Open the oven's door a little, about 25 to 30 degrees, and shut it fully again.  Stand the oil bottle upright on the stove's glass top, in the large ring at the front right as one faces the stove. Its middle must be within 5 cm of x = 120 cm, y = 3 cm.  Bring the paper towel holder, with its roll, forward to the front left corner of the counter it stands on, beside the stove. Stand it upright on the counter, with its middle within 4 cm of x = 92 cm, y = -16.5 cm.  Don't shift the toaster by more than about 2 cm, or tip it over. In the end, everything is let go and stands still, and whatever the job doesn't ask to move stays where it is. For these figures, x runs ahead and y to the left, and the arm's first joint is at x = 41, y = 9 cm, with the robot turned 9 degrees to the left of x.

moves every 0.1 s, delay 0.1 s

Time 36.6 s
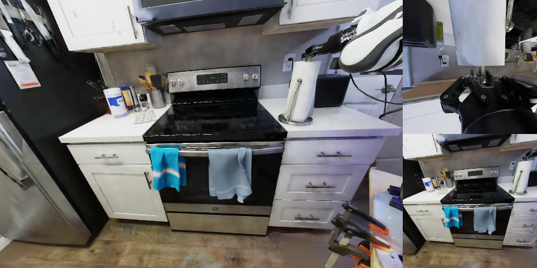C527 R619504450481529594402500481037e651449300

R501503492
R501504493
R501504494
R501504494
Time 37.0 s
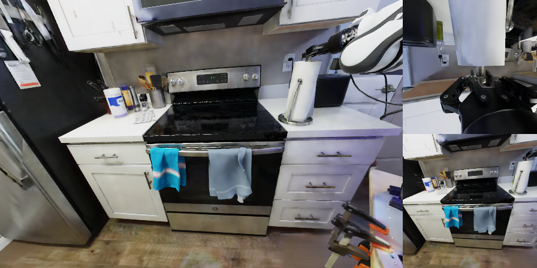C527 R619504450481528594402500480037e652449300

R501504495
R500504496
R501504497
R501504498
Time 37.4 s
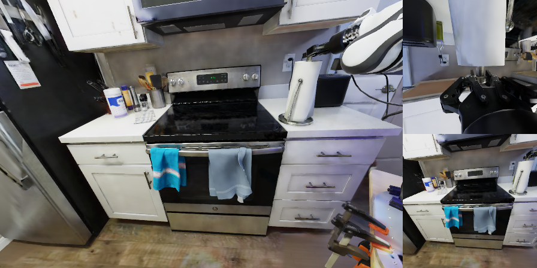C527 R619504449481527594402500480037e652449299

R501504500
R501504500
R500504501
R500504501
R500504501
R500504501
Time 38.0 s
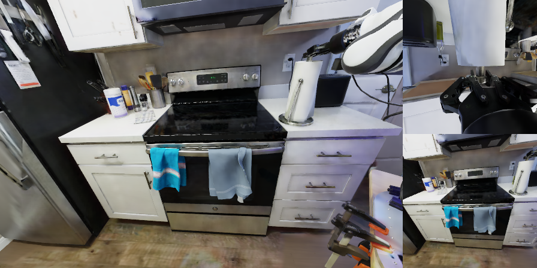C527 R619504448481528594402499480037e652449299

R500504501
R500504501
R500504501
R500504501
